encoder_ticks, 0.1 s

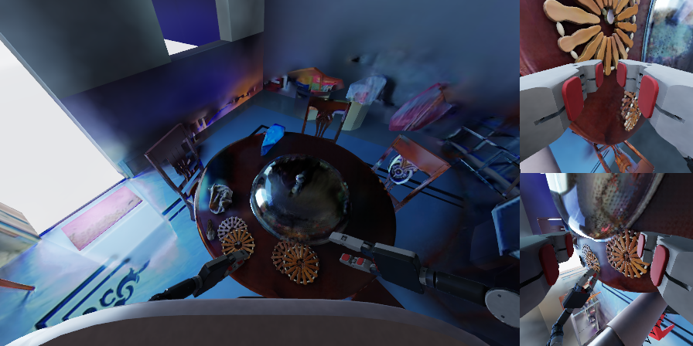R joints -143 36 -96 123 73 -14 -143, 336 -332 194, 51 57 -64, -45 -46 -77, 106. L joints -64 -101 124 -71 11 10 -71, 343 75 28, 50 -54 -67, 43 -52 74, 32. Torso joints 265. Base. Camera 79 -1 950, 66 0 -75, 0 -100 1
426,2455,956,3451,2881,1888,425,106,1323,901,3456,1237,2173,2158,1241,32,265,0,0,2048

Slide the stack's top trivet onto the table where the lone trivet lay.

426,2455,956,3451,2881,1888,425,106,1336,894,3454,1229,2183,2161,1242,33,265,0,0,2048
